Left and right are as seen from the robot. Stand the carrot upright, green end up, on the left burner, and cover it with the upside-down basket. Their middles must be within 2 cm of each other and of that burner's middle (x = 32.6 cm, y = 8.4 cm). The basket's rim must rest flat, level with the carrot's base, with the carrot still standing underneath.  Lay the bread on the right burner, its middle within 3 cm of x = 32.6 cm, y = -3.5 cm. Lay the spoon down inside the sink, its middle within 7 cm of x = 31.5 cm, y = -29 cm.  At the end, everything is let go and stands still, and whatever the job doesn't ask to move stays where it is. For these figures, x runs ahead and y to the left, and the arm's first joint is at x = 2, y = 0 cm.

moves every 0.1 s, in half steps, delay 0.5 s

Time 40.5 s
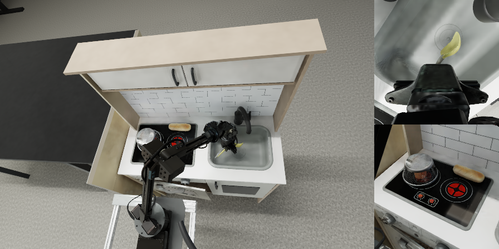C560 R504693318499600499440500580010

R502524501
R501522503
R499524502
R497526501
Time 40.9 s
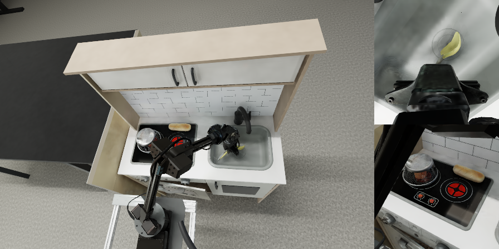C560 R505700319499600498440501580010

R499524502
R501516503502500501518
R499512502502500501518
R499510502502500501514
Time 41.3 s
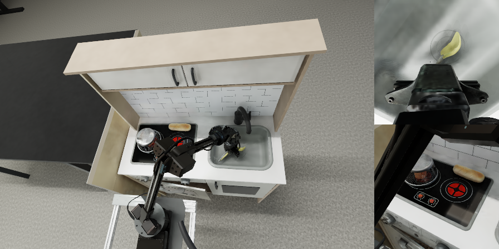C560 R506703318500600498440501580010

R497510501
R498510504
R496510503
R497508501
